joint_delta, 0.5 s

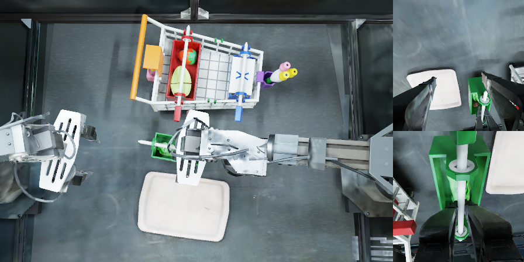R joints -7 20 -1 -1 54 -175, 62 34 105, 4 26 -97, -98 18 0, 5. L joints 14 -25 42 -4 63 -153, 41 221 151, -3 -18 -98, 98 -22 1, 61. Camera 0 1 862, 14 -1 -99, 0 -100 1

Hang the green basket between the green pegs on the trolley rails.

R548407522452588681495 L500500500500500500501
